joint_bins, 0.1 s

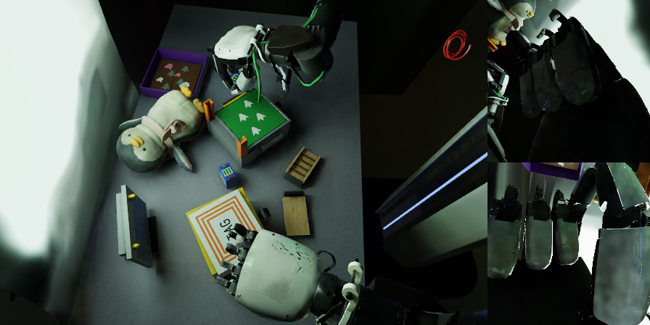R joints -16 -89 67 106 94 -128, 498 -106 106, 53 41 -74, -66 75 -6, 1, tips 42 86 64, 44 59 68, 24 75 5, 38 73 -10, 51 70 -25. L joints 73 -32 57 -11 -62 35, 437 282 188, 8 -74 -67, 93 -19 31, 35, tips 34 -99 75, 37 -39 78, 22 -73 12, 37 -72 -1, 51 -71 -14. Camera 461 380 678, 1 -46 -89, -100 -2 0

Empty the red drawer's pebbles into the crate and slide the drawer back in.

122 132 119 111 128 131 12 128 128 128 128 128 128 128 128 128 128 128 128 128 128 128 128 128 128 128 128 128 107 128 128 128 128 128 128 128 128 128 128 128 128 128 128 128
